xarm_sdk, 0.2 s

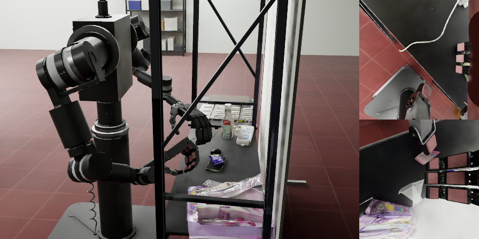R 376 -50 38, 9 74 -66, 95 13 27, 16, tips -22 94 158, -35 107 137, -40 126 113, -38 146 89. L 330 293 74, -28 -88 -37, -86 7 50, 106, tips -31 -94 162, 29 -206 205, 25 -228 177, 24 -246 145. Camera 518 -1775 925, -10 93 -34, 99 10 0
right.set_servo_cartesian([376.2, -49.9, 38.1, 157.6, -44.2, 113.9])
right.set_gripper_position(118)
right.move_thumb(-21.7, 93.5, 158.0)
right.move_index(-34.9, 106.6, 136.8)
right.move_middle(-40.2, 126.4, 113.3)
right.move_ring(-37.9, 146.4, 89.3)
left.set_servo_cartesian([329.8, 292.6, 74.5, 126.4, -51.6, -47.9])
left.set_gripper_position(738)
left.move_thumb(-30.6, -93.5, 162.3)
left.move_index(29.4, -206.3, 204.9)
left.move_middle(25.0, -228.1, 176.8)
left.move_ring(23.8, -245.9, 145.3)

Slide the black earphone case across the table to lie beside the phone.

right.set_servo_cartesian([377.4, -50.2, 39.0, 158.0, -43.8, 113.6])
right.set_gripper_position(42)
right.move_thumb(-20.1, 94.0, 156.9)
right.move_index(-33.5, 105.6, 135.9)
right.move_middle(-38.2, 115.5, 103.6)
right.move_ring(-36.1, 135.5, 80.2)
left.set_servo_cartesian([329.6, 292.7, 74.4, 126.5, -51.6, -48.0])
left.move_thumb(-30.2, -94.0, 161.7)
left.move_index(29.4, -206.2, 204.8)
left.move_middle(25.0, -227.9, 176.7)
left.move_ring(23.9, -245.6, 145.1)
